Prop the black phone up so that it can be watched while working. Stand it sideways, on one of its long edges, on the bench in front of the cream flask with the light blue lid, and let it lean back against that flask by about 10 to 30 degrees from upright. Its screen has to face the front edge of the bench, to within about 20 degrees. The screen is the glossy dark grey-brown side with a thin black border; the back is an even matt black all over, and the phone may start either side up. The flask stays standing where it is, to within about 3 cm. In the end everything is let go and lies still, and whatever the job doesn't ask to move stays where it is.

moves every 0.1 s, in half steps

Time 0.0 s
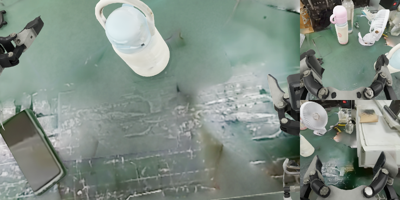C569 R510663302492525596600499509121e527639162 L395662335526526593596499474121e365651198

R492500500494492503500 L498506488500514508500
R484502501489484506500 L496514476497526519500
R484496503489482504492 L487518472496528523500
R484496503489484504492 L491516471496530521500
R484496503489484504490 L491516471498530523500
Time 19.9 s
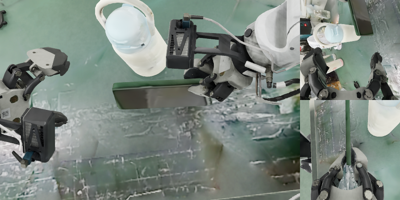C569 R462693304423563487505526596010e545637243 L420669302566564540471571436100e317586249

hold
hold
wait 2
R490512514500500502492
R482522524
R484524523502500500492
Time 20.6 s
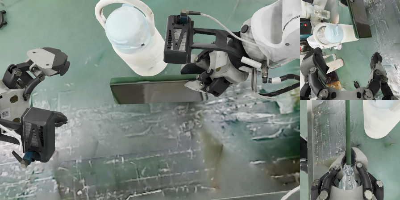C569 R460696307422562487505526596010e544636246 L419669302566564540471571436100e317586249

R490514514
R492512512
R492514514
R492512512
R494512509
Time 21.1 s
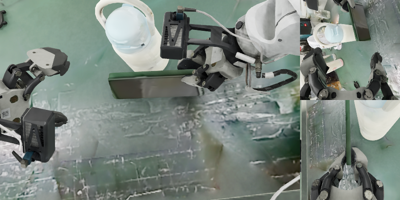C569 R458699310422562488506526596010e542634251 L419669302566564540471571436100e317586249

R495508507
R495508507
R498510509
R495512507
R499508504
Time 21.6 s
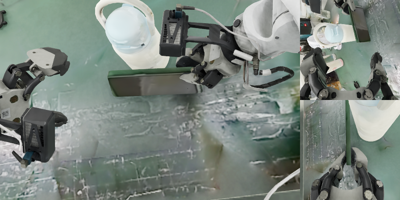C569 R457701312422561488505526596010e540632254 L419669302566564540471571436100e317586249

R498504502
Re503490507
Re503492506
R502504498
R504504497
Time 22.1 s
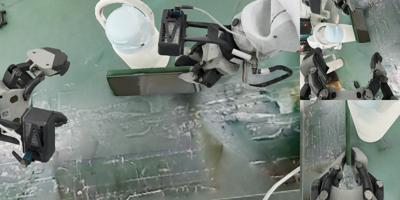C569 R456701312422561488505526597010e540631255 L419669302566564540471571436100e317586249

R502504498
R502504498
hold
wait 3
R502502500500500500526
R502502500500500500526
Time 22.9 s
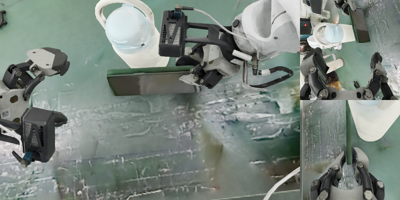C569 R457702312423562488505525597023e540631255 L419669302566564540471571436100e317586249

R500498500498500502519
R498496502
R496496503
R496496501
R498496502
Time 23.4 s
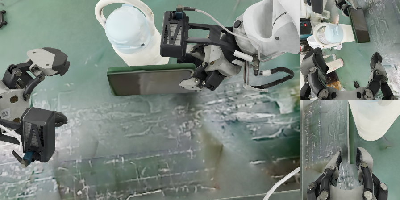C569 R457702312422561488505526596034e541630255 L419669302566564540471571436100e317586249

R509478504
R520460507
R534440506
R539426503
R538422499502500498510
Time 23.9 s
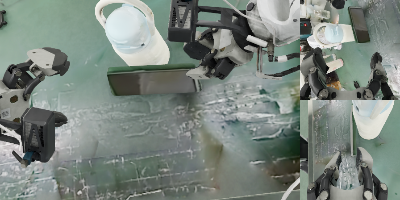C569 R462690312421561487505527596034e547625254 L419669302566564540471571436100e317586249

R534426496502500498511
R518458497502500500507
R506488501
Re503490504
Re503490504
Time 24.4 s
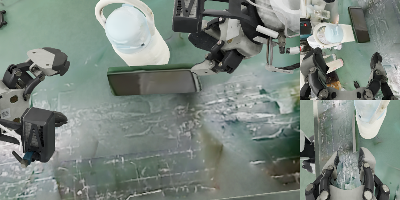C569 R466681312422561488505526596044e552619253 L419669302566564540471571436100e317586249

R504502499
hold
hold
hold
hold
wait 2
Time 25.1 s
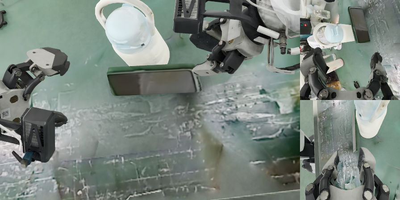C569 R466681311422561488505526596044e552619253 L419669302566564540471571436100e317586249

hold
hold
hold
hold
hold
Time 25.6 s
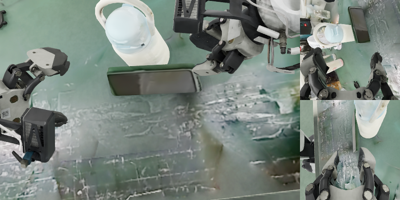C569 R466681312422561488505526596044e552618253 L419669302566564540471571436100e317586249

hold
hold
hold
hold
hold
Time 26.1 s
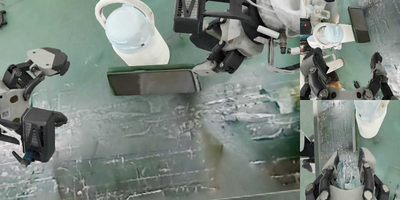C569 R466681312422561488505526596044e552618253 L419669302566564540471571436100e317586249

done
